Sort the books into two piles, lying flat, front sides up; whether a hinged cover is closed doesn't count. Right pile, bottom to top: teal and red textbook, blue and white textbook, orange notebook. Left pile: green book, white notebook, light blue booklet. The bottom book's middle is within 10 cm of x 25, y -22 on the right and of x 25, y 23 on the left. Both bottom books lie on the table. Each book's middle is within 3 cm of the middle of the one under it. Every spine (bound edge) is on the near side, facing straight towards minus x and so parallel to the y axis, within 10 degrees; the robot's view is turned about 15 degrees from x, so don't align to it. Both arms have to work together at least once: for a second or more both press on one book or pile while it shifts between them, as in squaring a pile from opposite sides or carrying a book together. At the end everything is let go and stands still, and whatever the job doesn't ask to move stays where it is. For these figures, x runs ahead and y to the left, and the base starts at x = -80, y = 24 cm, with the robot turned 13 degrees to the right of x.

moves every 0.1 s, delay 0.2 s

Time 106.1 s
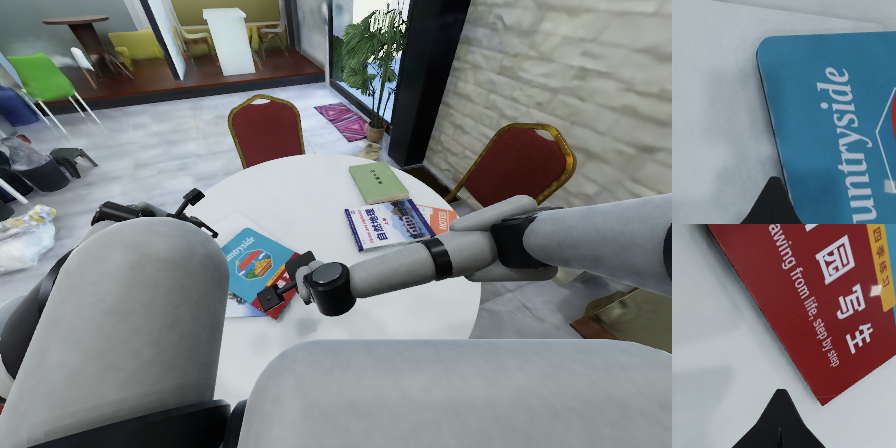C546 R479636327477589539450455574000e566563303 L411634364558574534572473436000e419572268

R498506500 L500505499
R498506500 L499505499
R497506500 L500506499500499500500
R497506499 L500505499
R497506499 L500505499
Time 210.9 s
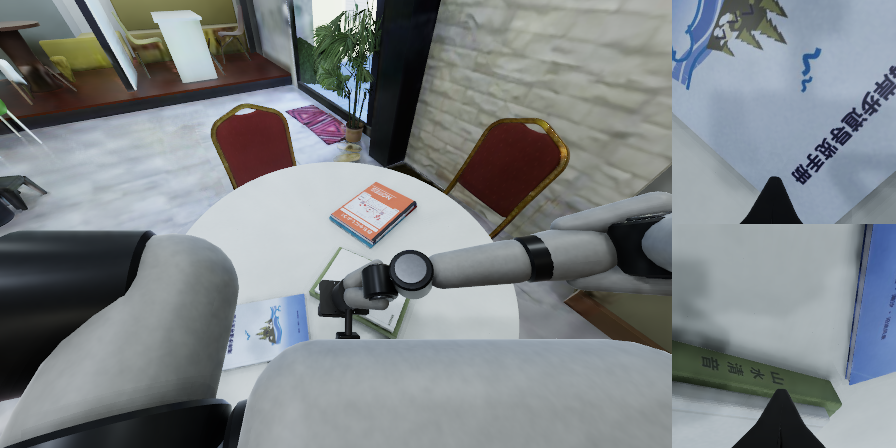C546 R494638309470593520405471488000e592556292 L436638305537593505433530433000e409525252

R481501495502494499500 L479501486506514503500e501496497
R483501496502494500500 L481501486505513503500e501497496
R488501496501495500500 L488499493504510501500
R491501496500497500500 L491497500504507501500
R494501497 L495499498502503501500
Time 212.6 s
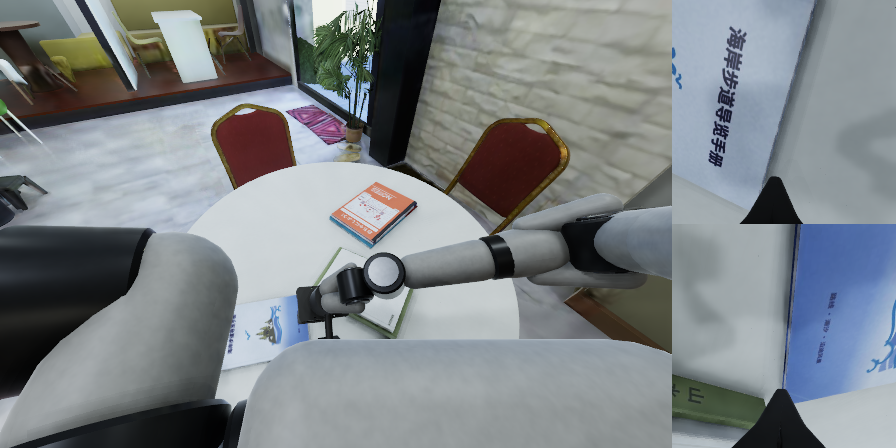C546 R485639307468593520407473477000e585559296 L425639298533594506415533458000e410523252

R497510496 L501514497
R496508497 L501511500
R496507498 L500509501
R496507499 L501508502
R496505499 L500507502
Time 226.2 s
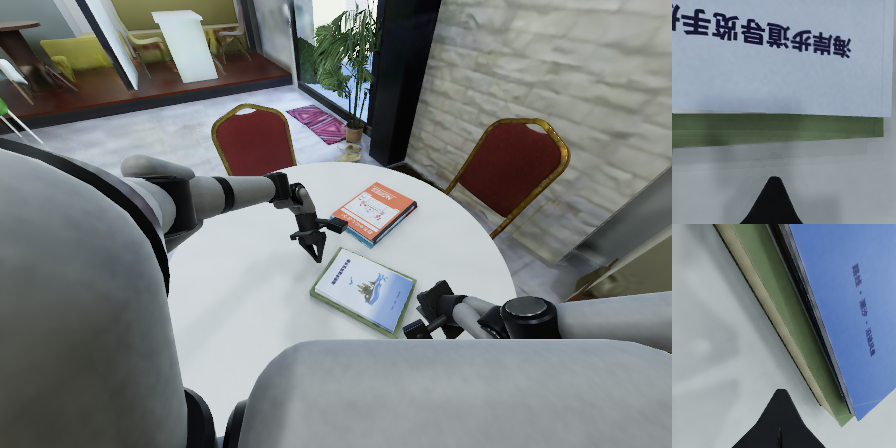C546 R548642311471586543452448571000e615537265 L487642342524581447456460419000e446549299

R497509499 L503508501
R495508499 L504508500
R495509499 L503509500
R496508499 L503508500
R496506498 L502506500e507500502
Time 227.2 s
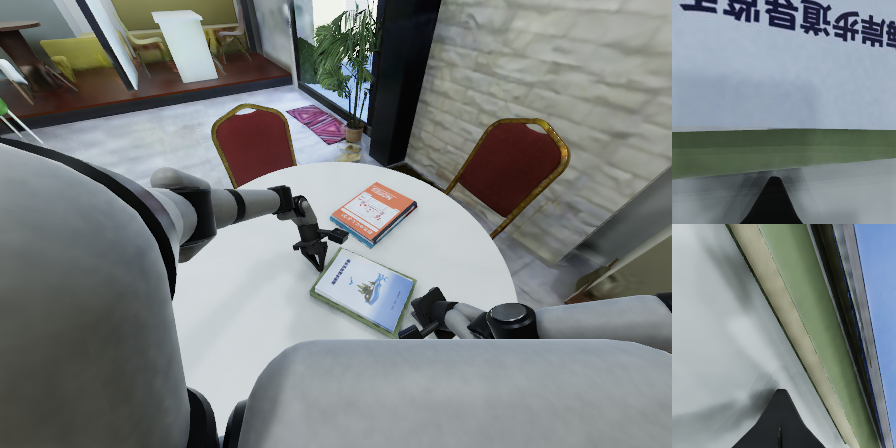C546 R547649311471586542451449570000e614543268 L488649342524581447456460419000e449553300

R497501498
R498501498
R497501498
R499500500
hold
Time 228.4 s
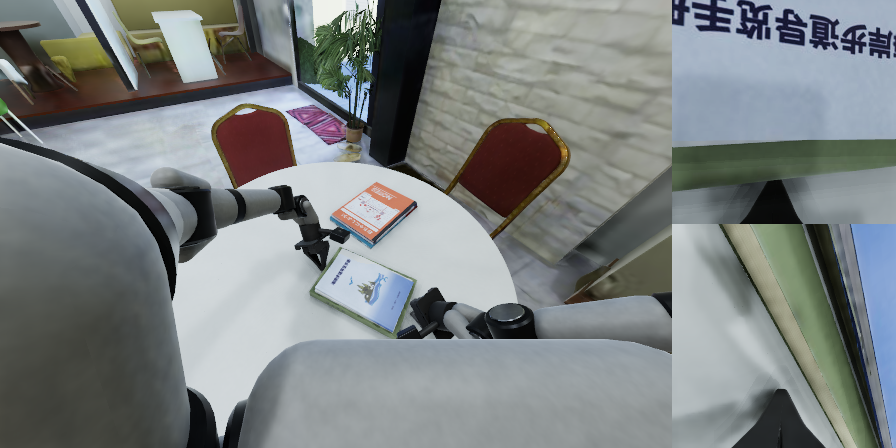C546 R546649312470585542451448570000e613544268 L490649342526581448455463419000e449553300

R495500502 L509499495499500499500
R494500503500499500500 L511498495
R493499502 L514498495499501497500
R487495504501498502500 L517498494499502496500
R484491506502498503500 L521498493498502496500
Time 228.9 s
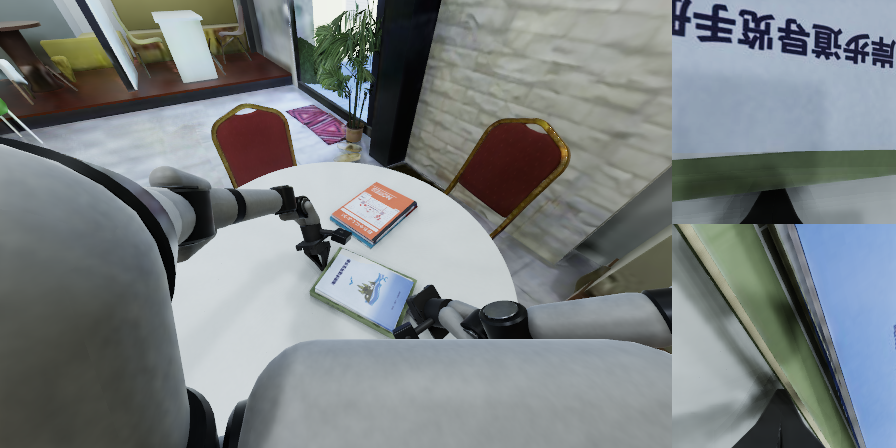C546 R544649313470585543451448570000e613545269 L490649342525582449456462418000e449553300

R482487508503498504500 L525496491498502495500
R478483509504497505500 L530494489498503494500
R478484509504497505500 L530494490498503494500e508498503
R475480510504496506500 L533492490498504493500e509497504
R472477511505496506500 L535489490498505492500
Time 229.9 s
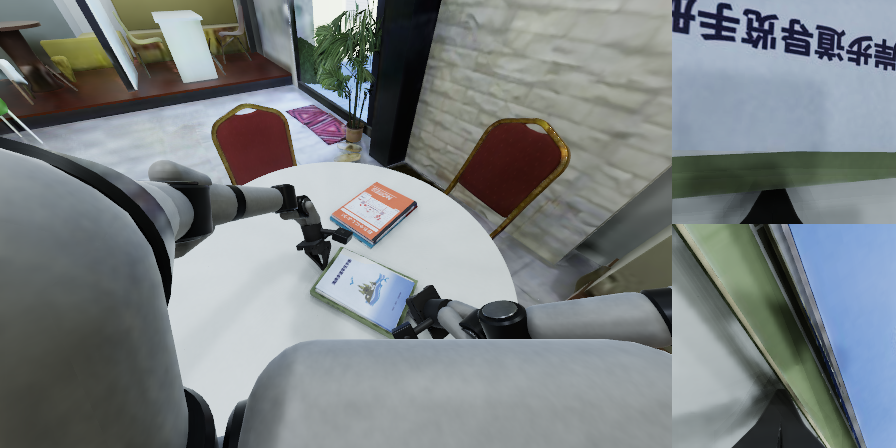C546 R545649313472586542452450572000e613545269 L490648342525583450457463417000e449551300

R469471515507494507500 L534488488497505492500
R469475514507494507500 L534492486496505492500
R469475513507494507500 L534492486496505492500
R469475513507494507500 L534492486496505492500
R469475513507494507500 L534492486496505492500
R469475514507494507500 L534492486496505492500
R469475514507494507500 L534492486496505492500
R467475514506492507500 L531492482496502492500
R465475515506489508500 L527491479496500492500
R462474516507484508500 L522491475496495492500
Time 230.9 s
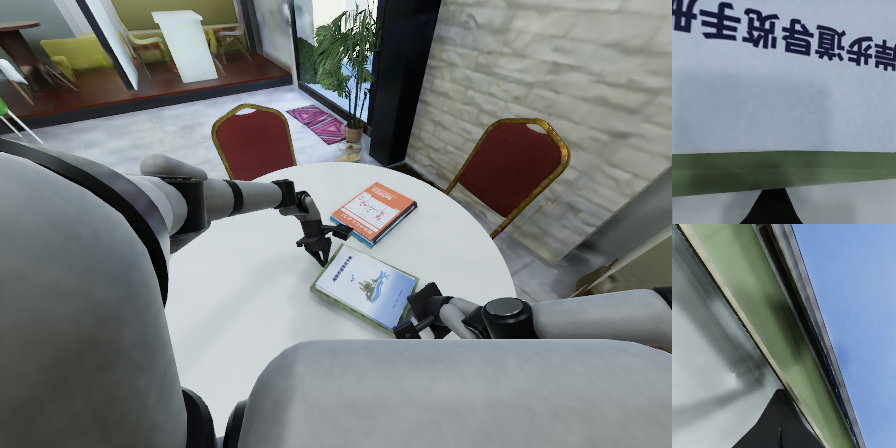C546 R545647312472587541451450572000e613542269 L491645342527583451458464417000e446548299

R460474519507481507500 L519490472497492492500
R455473521507477508500 L513489468497489493500
R450473519507474509500 L510488465497487493500
R447474517506474509500 L511487465497485492500
R445475514505474509500 L512487466497485491500
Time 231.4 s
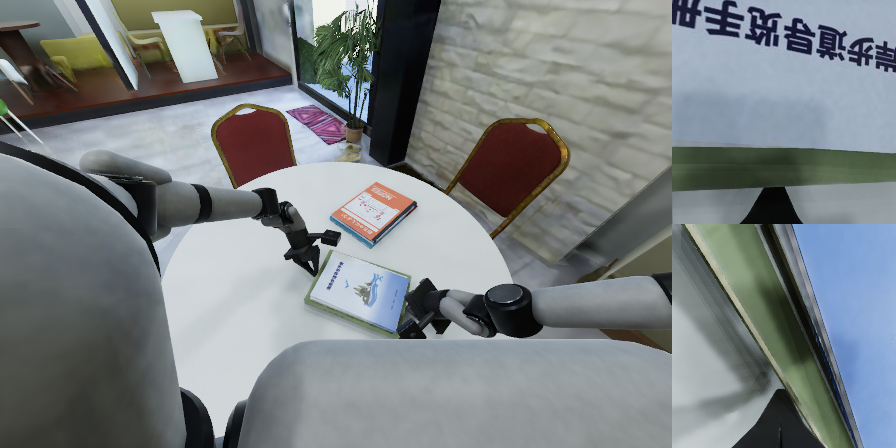C546 R542647315464587533438451561000e612541271 L484645333536583457476464410000e437543293

R443476511504473509500 L514486468498485491500
R442477507503473509500 L516486469498485491500
R440478504502474510500 L518485471499486491500
R438479501501474510500 L519484473499485491500
R437480498500473510500 L520484475500485491500
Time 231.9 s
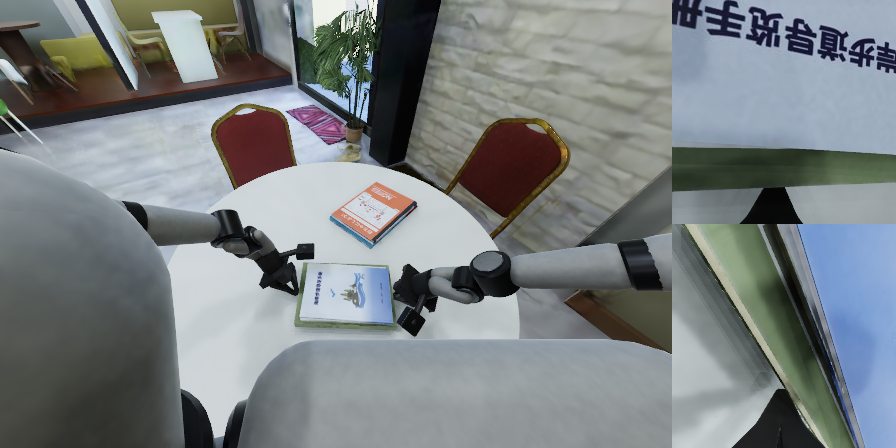C546 R533646322453586519420450533000e607542280 L472645318549583474511464407000e423535278

R436481496500473510500 L521484477501485491500
R435482493499474510500 L522484480501484491500
R434482491498474510500 L522484481501484491500
R432482489497474511500 L522485486502484491500
R433482487497475511500 L522485490504485491500
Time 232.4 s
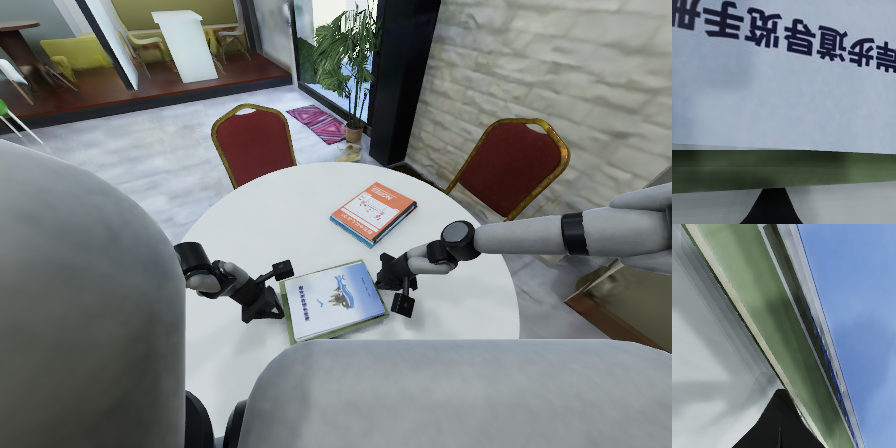C546 R523647328450587504414450507000e598545289 L466646305555583489538464415000e417531266

R443483483497482511500 L525484499504491491500
R447485479496484510500 L526483503504493491500
R451488478495484509500 L527483508506493491500
R450489477495484509500 L527483508506493491500
R455488473494489510500 L526483512506497492500
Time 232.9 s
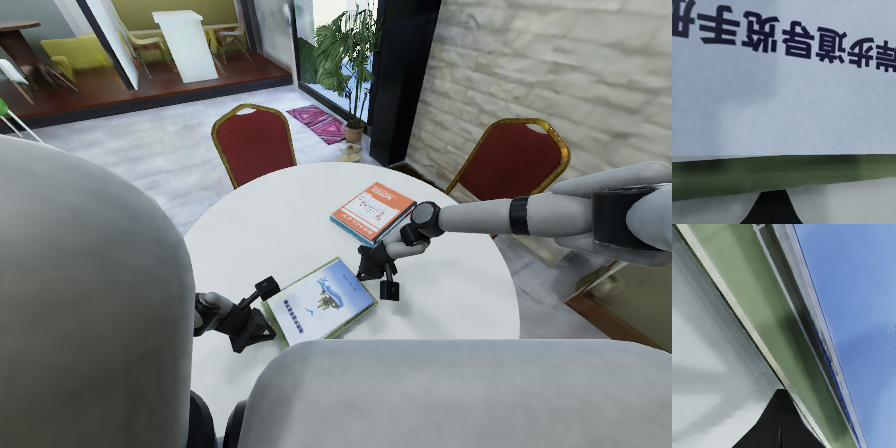C546 R512646333450586492415450484000e587550297 L464647295556583502557463427000e415528258

R458488473493490510500 L526483514506498492500
R460489474493490509500 L527483516507497492500
R458490474494489509500 L526483516507496492500
R460489473494490509500 L526483517506498492500
R463490472493491509500 L526483519506499492500
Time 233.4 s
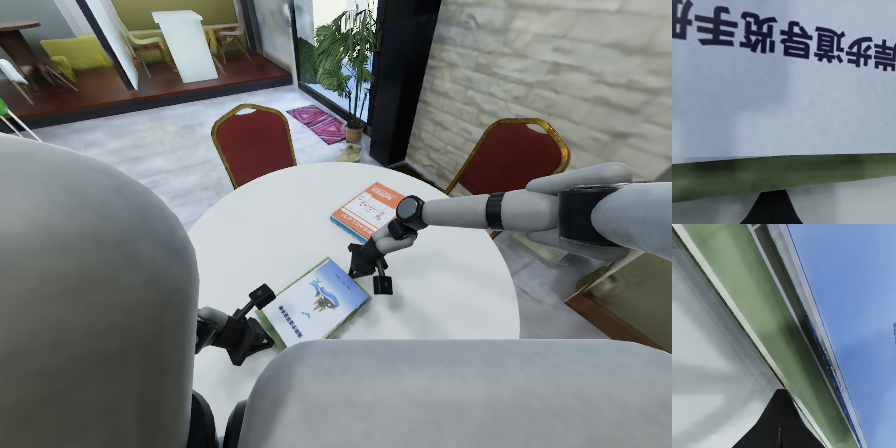C546 R506647335451586487418449475000e580552300 L463648291555583508565464434000e414528255

R463490473494492509500e489512502 L526484520507499492500
R464492472494492508500 L525485520507499492500
R467494470493493508500 L525485519507500493500
R468492470493493507500 L524484521507501493500
R469490471493494508500 L525483523507501493500
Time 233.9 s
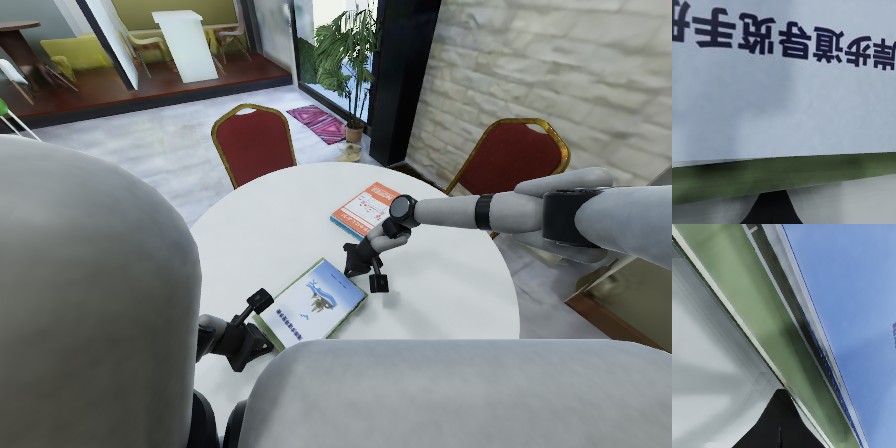C546 R504648335451586486419449472000e578554301 L463649289555583510567463436000e414529255

R469489471493494508500 L524483523507501493500
R469489471493494508500 L524483523507502493500
R469489471493494508500 L525483523507502493500
R469489471493494508500 L524483523507501493500
R469489471493494508500 L524483523507501493500
R469489471493494508500 L524483523507502493500
R481493481495495505500 L515488514505501495500
R494497491497497502500 L505494505503500497500
R501498497498498501500 L499496499501500498500
R507499504500499500500 L492499493500500500500
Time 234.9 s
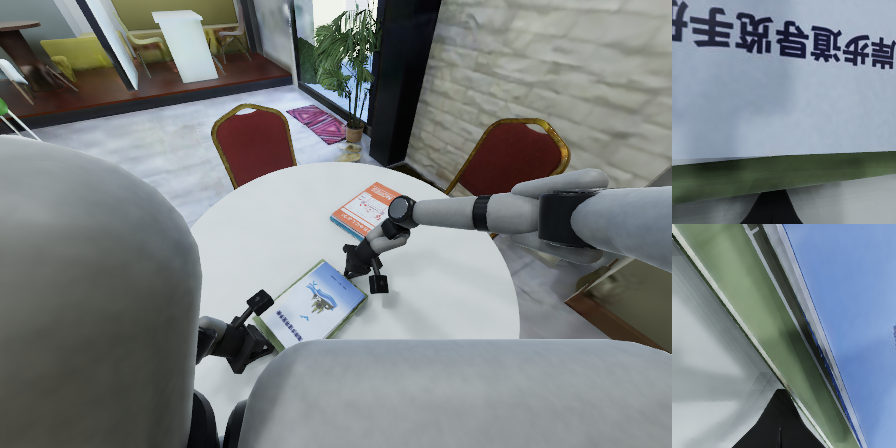C546 R505649335452586484419449472000e577555302 L463649289556582511567463436000e414529255

R508498506 L491498491
R507497506 L493497491
R505488504 L497488494
R504480502 L500479497
R504468501 L500468497
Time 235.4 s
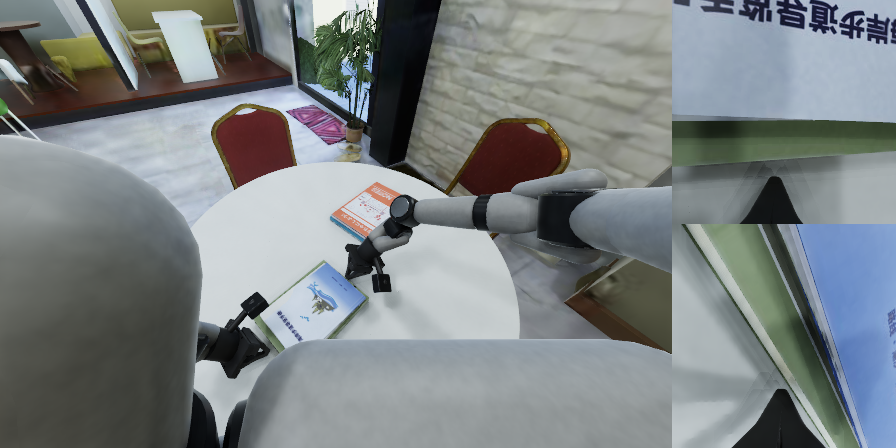C546 R506647335450585482420447471000e578553301 L461647287556582512567463436000e414525251

R507463500 L498463493
R510460497500500497540 L496459488499500500540
R511458495501500497540 L495457484499500500540
R512464488501500498540 L493463474499499500540
R514471484501500498540 L491470467500499500540
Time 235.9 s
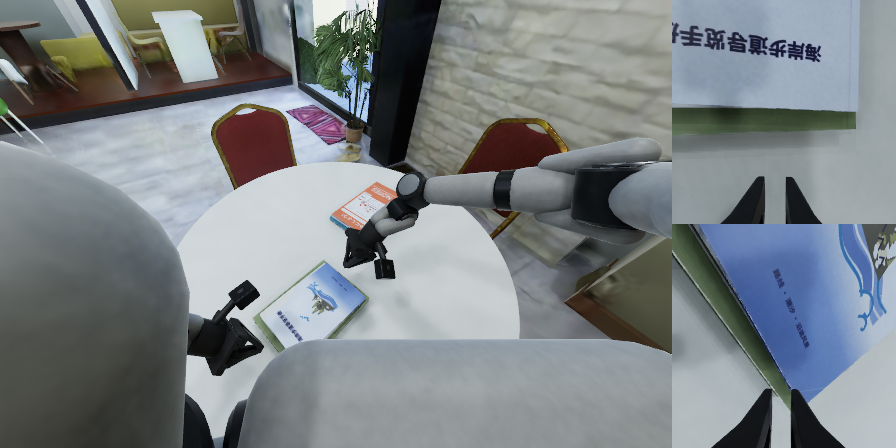C546 R505630334449584482421446472018e582544300 L461631285557581511566463435019e416515238

R515486482501501497538 L491483463499499500537
R514495483502501498523 L492493464499498500522
R511499487501501498508 L496497473499499500507e515488481
R510500491 L499497480e511489491
R506499498 L501498489
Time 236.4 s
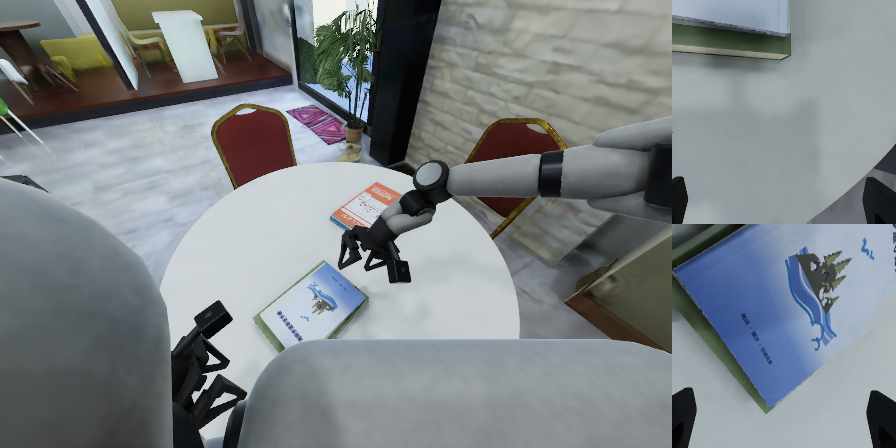C546 R509621324450584481421446471078e590534296 L456622269555583511567463436079e425507215

R504499500 L502499493
R504500502 L504498498
R503500502e503502498 L504499498
R504500502 L504499498
R503500501 L503499499
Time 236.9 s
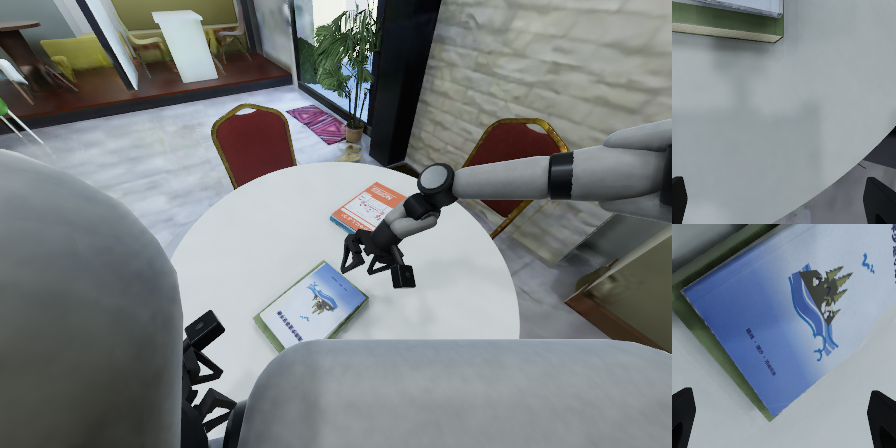C546 R510621322450585482420447471079e592533294 L455621266555583511568464436079e428504213

R503501499 L502499499
hold
hold
hold
hold
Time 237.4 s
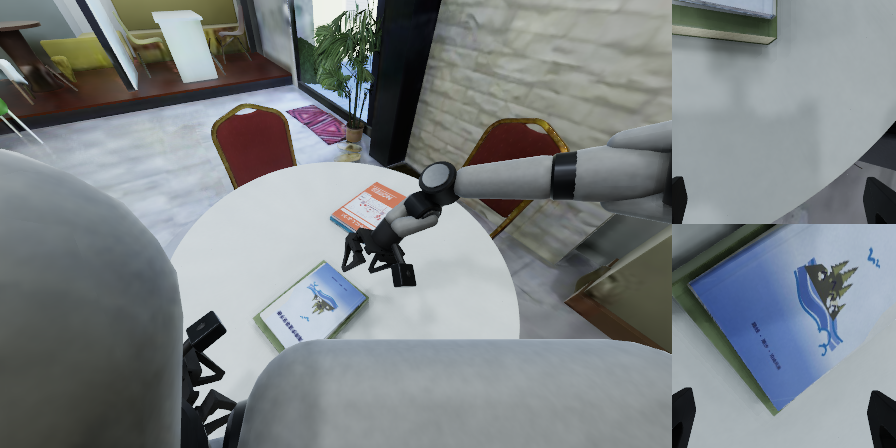C546 R511620323451586483419448471079e592533294 L456621265556582511567463436079e428504213

hold
hold
hold
hold
hold
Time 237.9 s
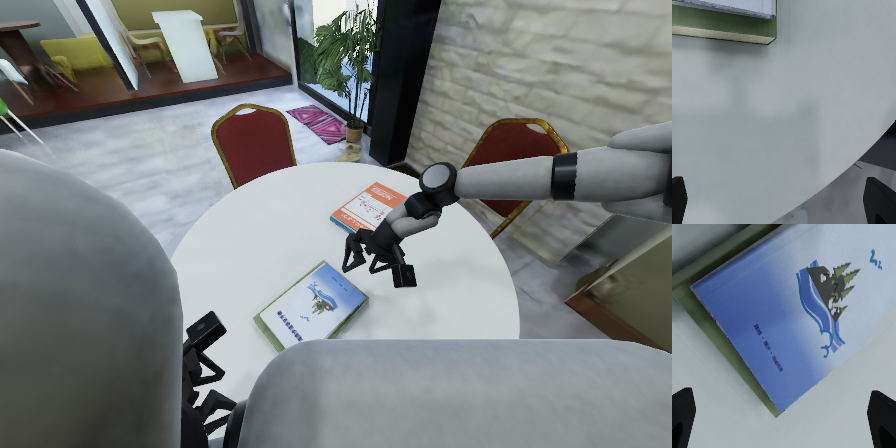C546 R511621323451586483419448471079e592533294 L456621265556582511567463436079e428504213

hold
hold
hold
hold
hold
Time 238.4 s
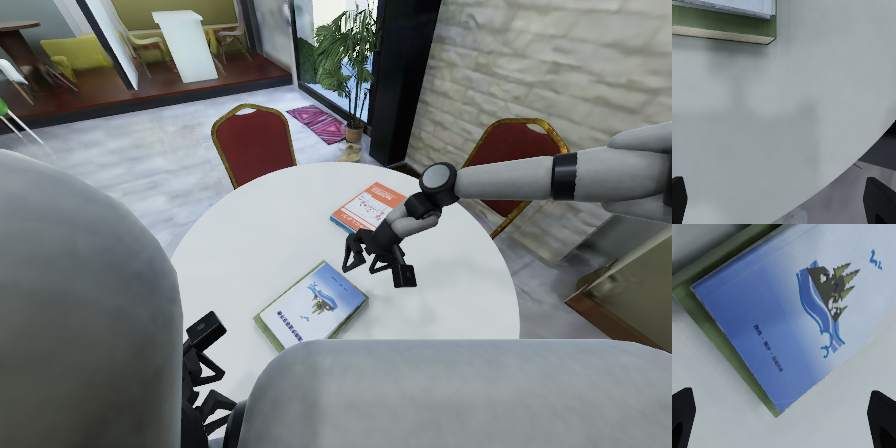C546 R511621323451586483419448471079e592533294 L456621265556582511567463436079e428504213

hold
hold
hold
hold
hold
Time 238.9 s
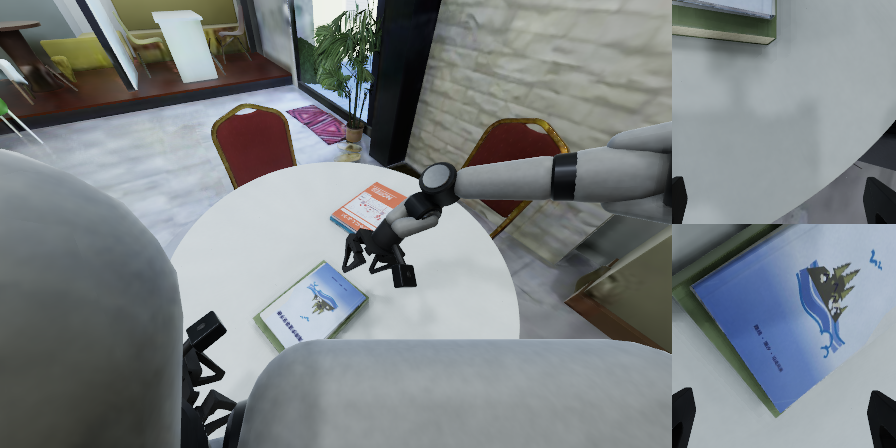C546 R511621323451586483419448471079e592533294 L456621265556582511567463436079e428504213

done
